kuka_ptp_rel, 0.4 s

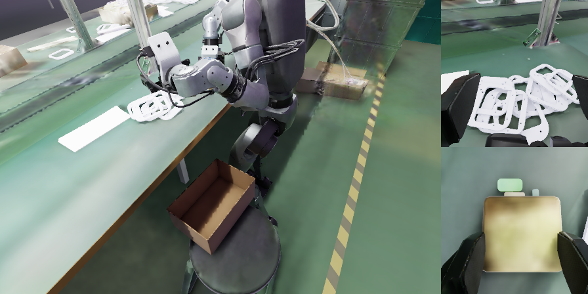R joints -82 -19 75 -20 27 61 44, 144 79 15, -21 37 -90, 86 51 1, 54. L joints 12 18 79 -41 -24 50 -82, 153 285 142, 91 -33 -26, -33 -94 4, 82. Camera -294 632 424, 41 -54 -73, -82 -57 -4

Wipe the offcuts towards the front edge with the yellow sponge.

R: PTP_REL {A1 3.65, A2 8.63, A3 -4.20, A4 0.32, A5 1.94, A6 11.95, A7 -7.14}
R: GRIP(13.0)
